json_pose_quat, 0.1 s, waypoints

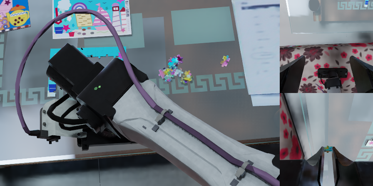R 315 10 22, 2 17 -98, 100 2 2, 15. L 277 340 294, 50 -1 -87, -1 -100 1, 87. Camera 155 -28 704, 32 1 -95, -7 -100 -3
{"right": {"position": [0.315, 0.010, 0.022], "rotation": [0.055, -0.697, -0.712, -0.067], "gripper": 0.015}, "left": {"position": [0.277, 0.340, 0.294], "rotation": [0.005, 0.966, -0.002, 0.257], "gripper": 0.087}}

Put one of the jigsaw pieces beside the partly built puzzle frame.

{"right": {"position": [0.311, 0.009, 0.017], "rotation": [0.063, -0.697, -0.712, -0.056], "gripper": 0.010}, "left": {"position": [0.276, 0.340, 0.294]}}
